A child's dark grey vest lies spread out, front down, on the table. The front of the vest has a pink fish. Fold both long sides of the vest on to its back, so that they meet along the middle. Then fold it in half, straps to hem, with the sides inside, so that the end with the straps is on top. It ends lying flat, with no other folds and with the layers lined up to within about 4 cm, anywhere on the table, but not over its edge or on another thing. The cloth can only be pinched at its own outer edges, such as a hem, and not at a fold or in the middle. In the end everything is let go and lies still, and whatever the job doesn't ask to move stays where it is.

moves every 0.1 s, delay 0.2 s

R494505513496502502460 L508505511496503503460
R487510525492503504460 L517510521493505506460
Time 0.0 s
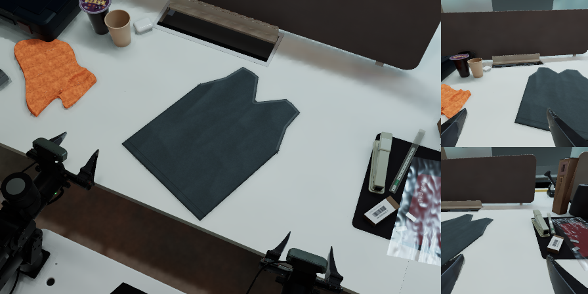C560 R547771352532512594594505468088 L422769407548506587587504451088

R490503527494506503460 L520503523496506505460
R493495528497508503477 L520497524498506504478
R490498530496508504490 L522500526497507505491
R490500528496507504500 L521502524496507506500
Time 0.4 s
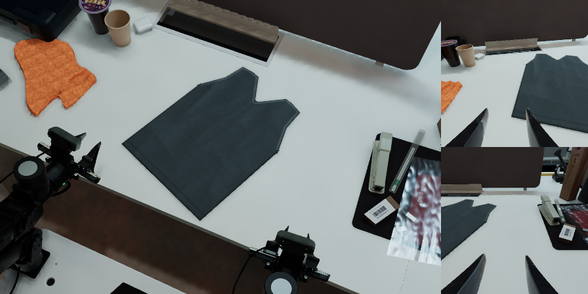C560 R541778361532527591594504466038 L427775414552521583584504447038

R490502528495507505500 L520504525496507506500
R489505531494507505500 L520507526495507507500
R489506529494506505500 L519508524494507506500
R489509528492506505500 L520508523494507507500
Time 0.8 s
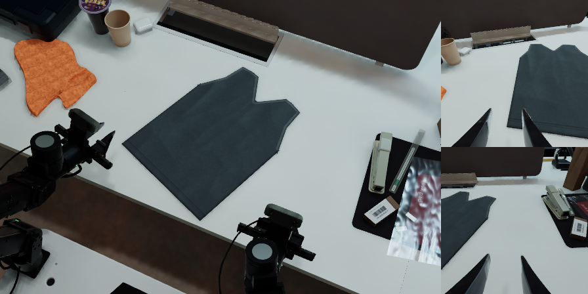C560 R536781372536538585591504460033 L435779423556533576579505439033

R488511529491506505500 L520512524492507508500
R488512526491506505500 L519513522492506507500
R489513526491506505500 L519515521492507507500
R489513527490506504500 L520515522492508508500
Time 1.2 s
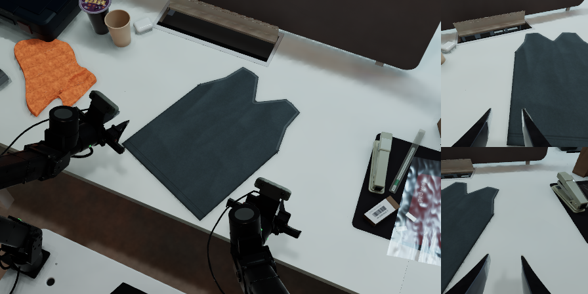C560 R530785384537550578589505455033 L443783433558546567573506432033

R489513525491506504500 L519514520492507507500
R490514525491506504500 L519516519492507507500
R491515525490506504500 L519517519491507507500
R491514523491505503500 L517515518492507507500
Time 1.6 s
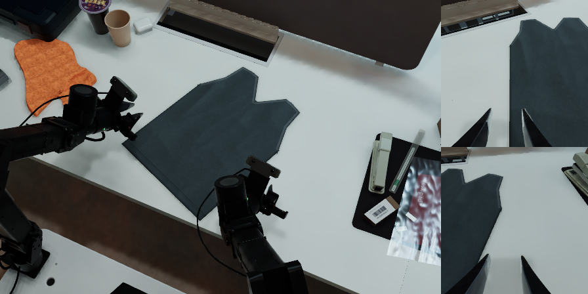C560 R525790395538562569586504449033 L450789442559558557567504426033

R493509513494503502500 L511510509495505505500
R495509509495503502500 L509510506496505504500
R497509511495503502500 L509510507496505503500
R497510510495502502500 L508509507496504503500
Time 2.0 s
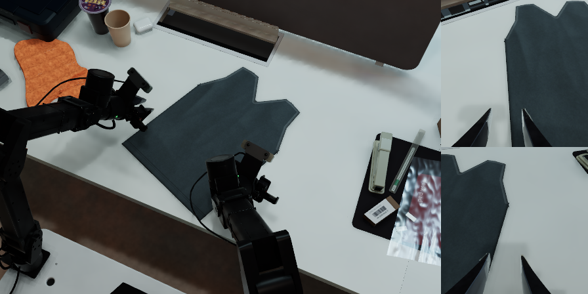C560 R522795403538570561584502445033 L455794448557567548562503422033

R498508508496502502500 L507508504496503503500
R499506506497502501500 L506506503497503502500
R499504505498502501500 L505505503498503502500
R499504505498502501500 L505504503498503502500
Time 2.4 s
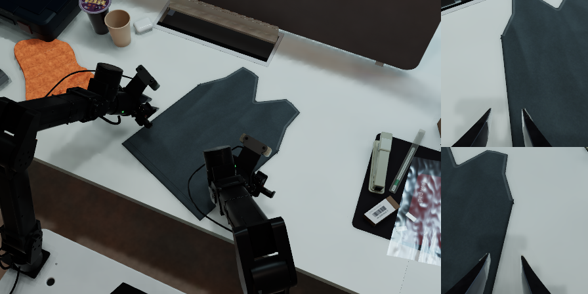C560 R520799407538574556582501443033 L458798451556571542559501420033

R500503505498502501500 L505503503498502501500
R500504505497502501500 L505504502498502501500
R500503503 L504503502498502501500
L502501500
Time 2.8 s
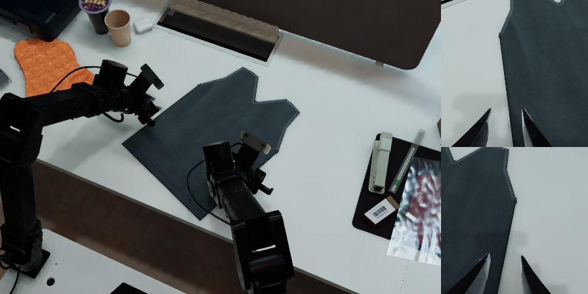C560 R519801409537576553581500442033 L459800452555573540558500418033

hold
L501499499
hold
hold
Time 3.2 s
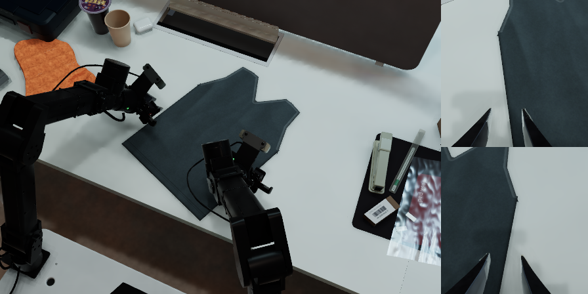C560 R519802410537577552581500442033 L460800453555574538557500418033

hold
hold
hold
R504507505 L505507504
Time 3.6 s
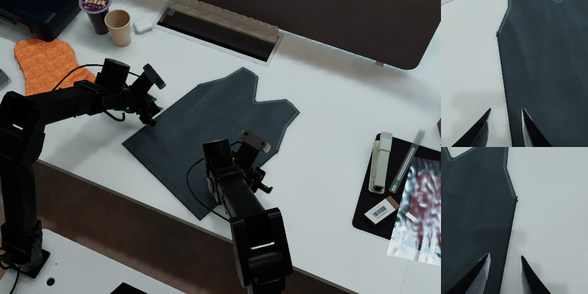C560 R519802410537577552581500441033 L460800453555574538557499418033

R506512510 L508513507
R505511509 L507511505
R503508507 L505507505
R500508506 L504507506
R500510506 L503509505
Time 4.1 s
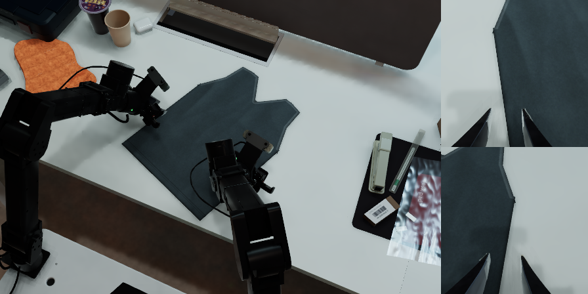C560 R522806412539577551580500440033 L462804454556575536556499417033

R500509505 L502508505
R500506504 L502504504
R499505503 L501504503
R498507502 L500505503
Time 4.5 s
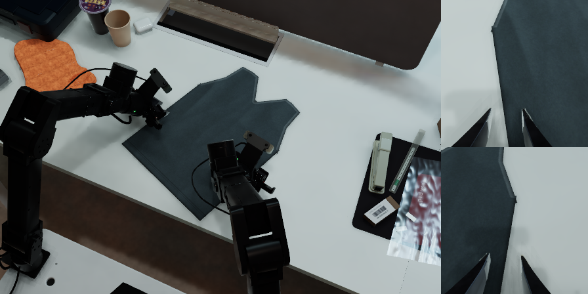C560 R522809413539577551580500440033 L463808455556575536555499417033

R498508501 L499508502
R498507500 L499507501
R498504500500498500467 L499504501500499500468
R498503500500498500467 L499501502501499500468
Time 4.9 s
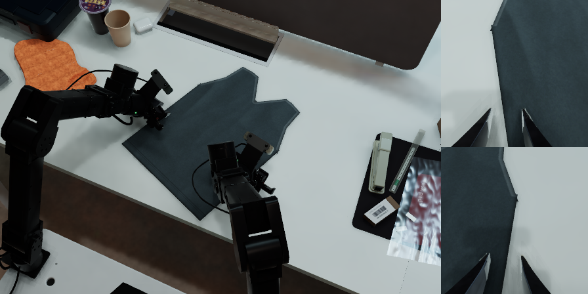C560 R522811414539577551580500440033 L464810455556574537555499417033

R499502500500499500482 L499501501501499500483
R499502500500499500488 L499501501500499500488
R499502500500499500488 L499500501500499500488
R499501500500499500488 L499500501500499500488
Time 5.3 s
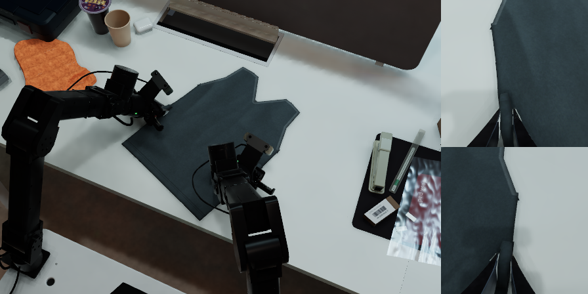C560 R522812414538576552580500440013 L464810455556574537555499417013

hold
hold
hold
hold
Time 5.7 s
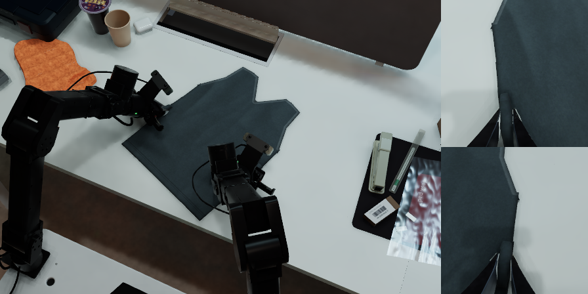C560 R522812414538576552580500440013 L464810455556574537556499417013

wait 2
R503496501500494501490 L495496488500494500490
R506491501500488501490 L490491476500488500490
R507490501500486500490 L489490469501486500490
R505493500501485499490 L488493469501486499490
R502496500501490500490 L491497480500490499490
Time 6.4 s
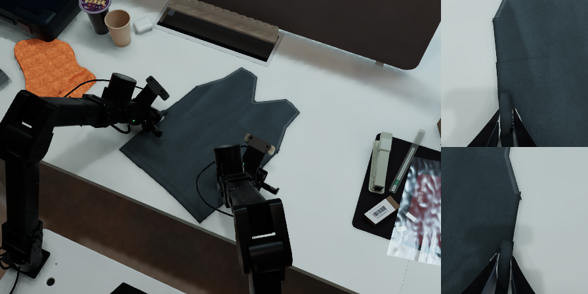C560 R523811413533577554586500448013 L461809449551575542563500423013

R501496500501490500490 L492497480501490499490
R500495498501489500490 L490497473501488499490
R500496497501490500490 L492497475500490500490
R499495497501490500490 L492497476500490499490
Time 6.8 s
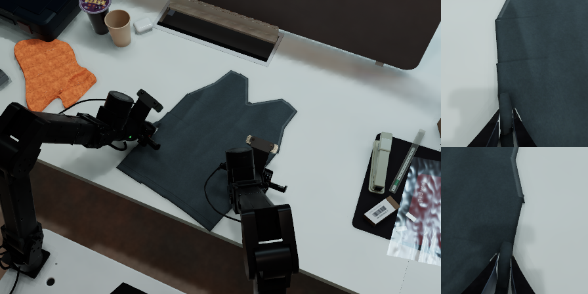C560 R524811412524578558592500461013 L457809439545575549574500432013

R498496496502489500490 L490498470501489499490
R498496497502490500490 L491499472500490500490
R499496500502494502490 L498486486502493502490
R499495502502497503490 L502476496503496505490
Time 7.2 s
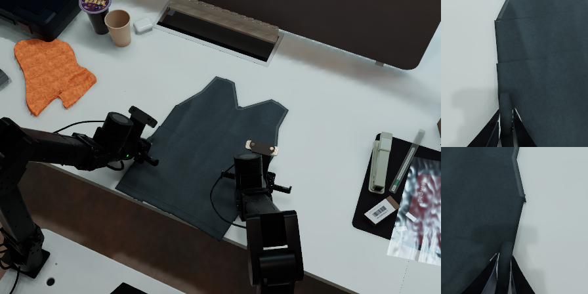C560 R524811410517578561596500473013 L455808428539574554581500441013

R500495502503499505490 L507469496503499509490
R501495501504500506490 L510469494504499512490
R501496501504500505490 L506479494503499510490
R502495501503500505490 L509482493503499512490
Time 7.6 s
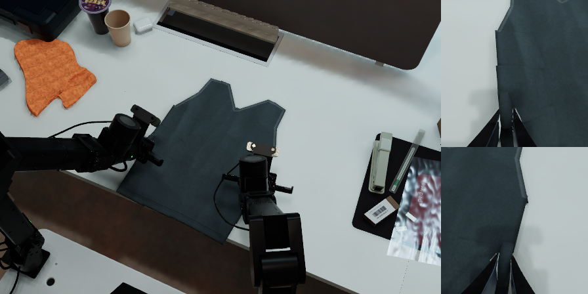C560 R524811410511577563597504477013 L458799426533574559583508444013

R503495501503500506490 L515479491504498514490
R503494501504500506490 L518479491504499512490
R504495501504501506490 L517487490504498513490
R504494501504501506490 L522490488505498514490
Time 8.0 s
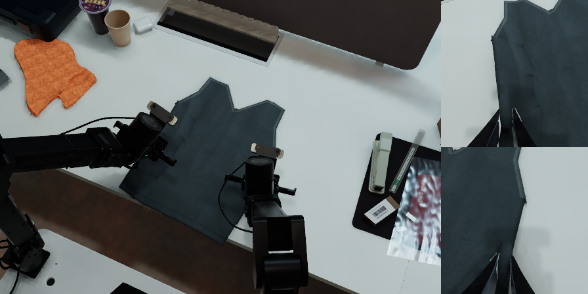C560 R525811409507576565597510478013 L465790422523574563580522445013

R504494501503500506490 L525491487505499513490
R504494500504500507490 L523501488505498513490
R504495500504501507490 L522511489506498514490
R502495501503501505490 L513511492504498511490
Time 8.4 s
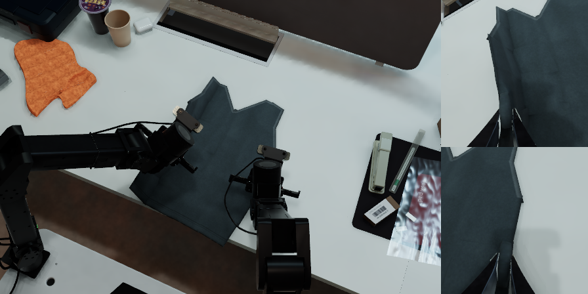C560 R526810409502575567596517478013 L475787418513573567576536446013

R502494502503500504490 L511513494503498505490
R503494501503500505490 L515516495502498502490
R504495500503500504490 L519520492
R503495500 L518518493
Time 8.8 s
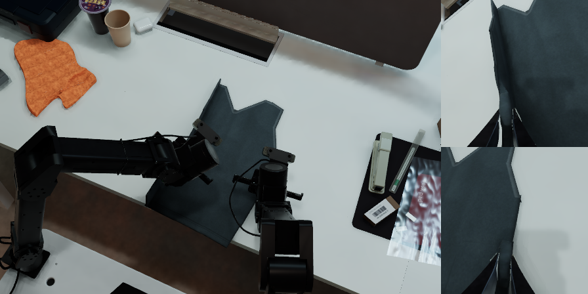C560 R527810408498573568595523479013 L483794414504572569572546448013

R502495501 L515516495
R501495502 L513516496
R500496502 L507508498502499500521
R500496502 L502501501502499500521
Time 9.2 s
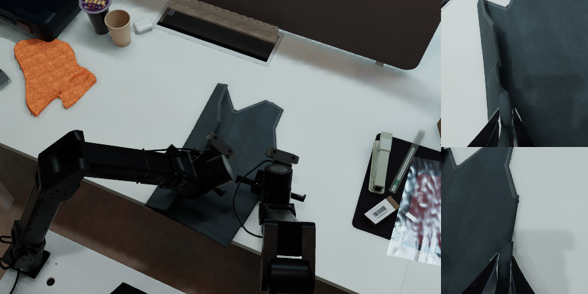C560 R528809408496572569594526479013 L490802411504572569572546448013

R501496502 L499499501501499500515
R500497502
R500498501 L499499501
L499499501
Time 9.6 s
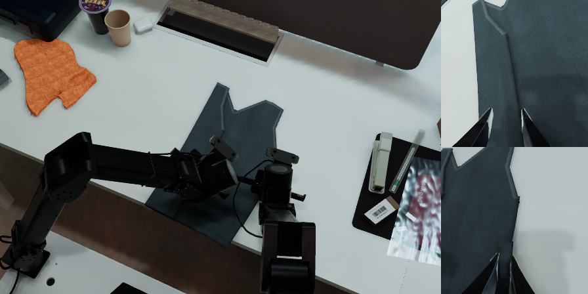C560 R528809408496572569594526479013 L491804411504571570572546449032

L498499501
L498499501
hold
L494491511500505498500
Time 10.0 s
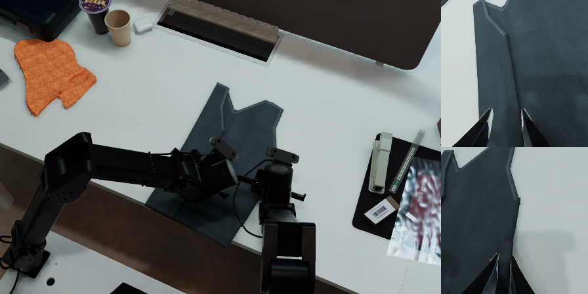C560 R528809408496571570594526479012 L491804411504571570572546449032

L488483521499511496500
L492480523499512495500
R498493501497500493490 L499482525499514494500
R496486502494500487490 L500488527498517494500
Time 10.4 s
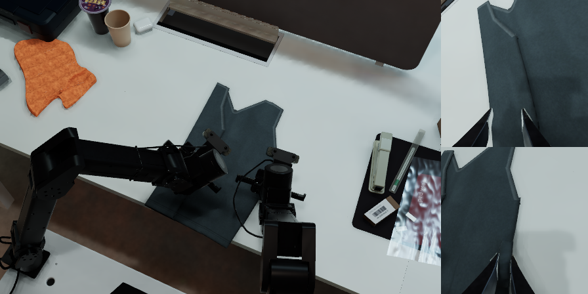C560 R528809408496571570594526479012 L487800416509571570570545445032

R497487501494501487490 L500489526499514494500
R495484500493501485490 L503489527499515494500
R492479500491501483490 L506491529499517494500
R491478501493500485490 L504491527499514494500
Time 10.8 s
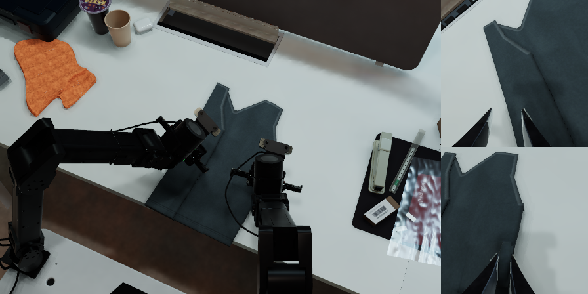C560 R526803410505574567596514477012 L485796426524572566564539434032

R488482502492500486490 L507492526500515494500
R483482504491501484490 L510493528499517493500
R482484504492501485490 L508494528500515493500
R480491504492501485490 L508496527500515494500
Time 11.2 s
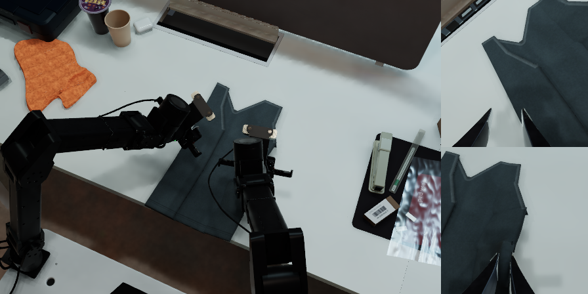C560 R521793413518576562597496477012 L484794436538571559555534423032

R477495506491501484490 L512496527500516494500
R474494507491501484490 L511497527499516493500
R476504506491501483490 L510499529499516493500
R480514506491502481490 L511501530499518493500
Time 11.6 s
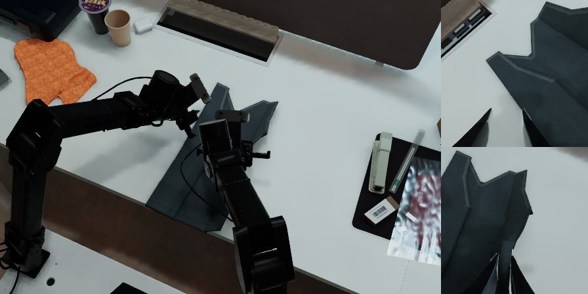C560 R510787417530577556595477480012 L485794448550569552545530416032

R486517503492502484490 L509501523499516494500
R488517502495502489490 L510502523499516494500
R488517504498502493490 L514502526499517493500
R491515503499502495490 L511503521499515494500
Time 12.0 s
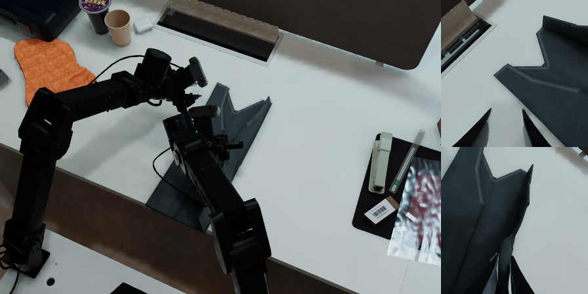C560 R501791420544575550590459483012 L486795460562566541533525409032

R490515502499501496490 L511509519499515494500
R489514504499501497490 L516512521499518492500
R492513503499501497490 L514512513499516493500
R492515502499501497490 L506505502499510496500
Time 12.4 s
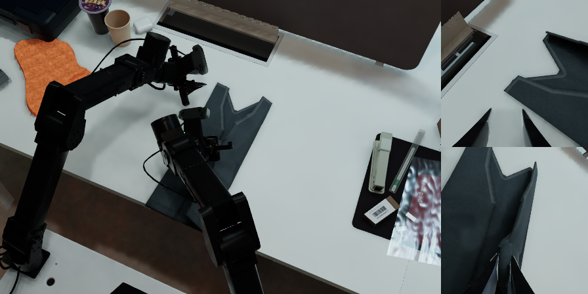C560 R496797423546574549588456483012 L490798471572562530520523405032

R491517503500502497490 L504495497500505497500
R494512501499501497520 L506491496501504497500
R499505498499501497520 L505493496501504497500
R503500498500501498515 L504493496501504497500
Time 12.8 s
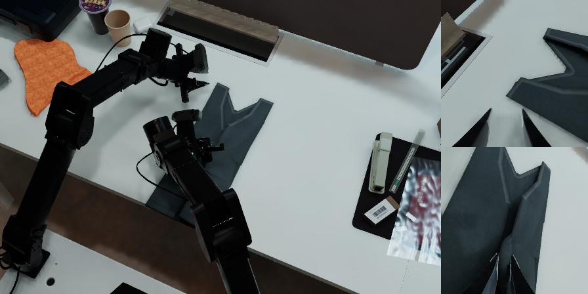C560 R491803425547574549588455483014 L491802474576561523513520403032

R503501498 L504493496501504497500
R503501498 L503494498501502498500
R503500498 L502496500
R503500498 L501496500
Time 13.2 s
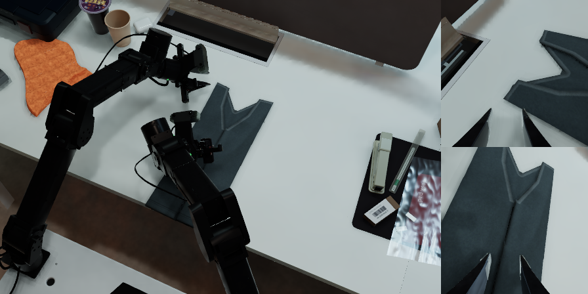C560 R491803425547574549588455483031 L491801473577560521511520403032

R502500498 L501497499
R501501499 L501498499
R507488503502493502500
R512474506504486505500
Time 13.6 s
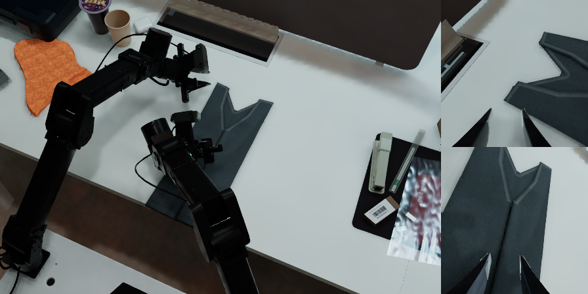C560 R492803424548573548587454482031 L492801473578559521510521403032

R507473510505488506500
R511480519506488506500
R516493521504484505500
R517493520504486505500
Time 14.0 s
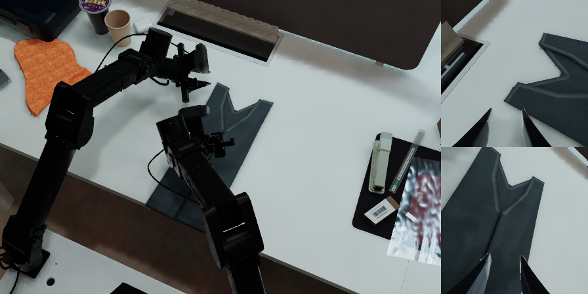C560 R496796426540573556590458490031 L492800473578559521510521403032

R519488524506485506500
R516491525506482507500
R514493522506484506500
R517493523506485505500
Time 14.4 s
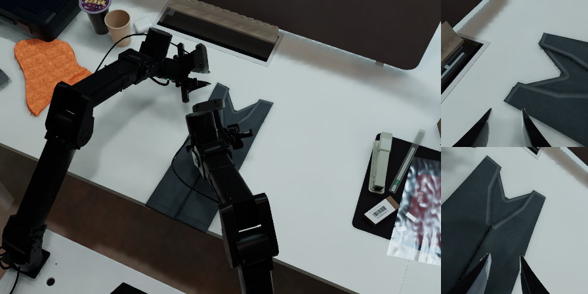C560 R505796433526573564593464503031 L492800473578559521510521403032

R516494525507482506500
R513495522506484505500
R517498523506485505500
R515498526507482506500
